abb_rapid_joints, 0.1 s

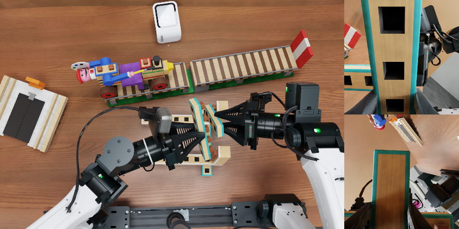R joints 0 60 48 -48 -69 67, 213 -89 267, 21 93 -30, -62 -12 -78, 31. L joints -43 53 22 31 26 -37, 183 -33 288, 33 -94 2, -75 -25 61, 31. Camera 22 33 910, 31 -2 -95, -3 -100 1
T_ROB_R: MoveAbsJ [0.4,60.1,47.9,-48.0,-69.2,67.5], vmax, fine, tool0;
T_ROB_R: g_MoveTo 30.7;
T_ROB_L: MoveAbsJ [-43.0,52.9,22.2,30.5,26.2,-36.9], vmax, fine, tool0;
T_ROB_L: g_MoveTo 30.8;

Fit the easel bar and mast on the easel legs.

T_ROB_R: MoveAbsJ [0.3,59.7,48.1,-47.8,-69.6,67.3], vmax, fine, tool0;
T_ROB_R: g_MoveTo 0.0;
T_ROB_L: MoveAbsJ [-42.9,53.0,21.9,30.5,25.9,-37.0], vmax, fine, tool0;
T_ROB_L: g_MoveTo 0.0;
